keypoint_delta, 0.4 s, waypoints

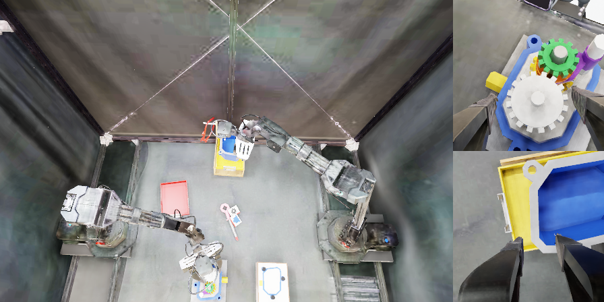R 48 916 451, -35 94 7, 18 -1 98, 24. L -44 1045 13, 34 67 -66, -88 -1 -47, 60. Camera 1135, 1 90 44, 100 -1 0

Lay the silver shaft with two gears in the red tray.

R499500501501501494502502503 L500499499526502516475500487
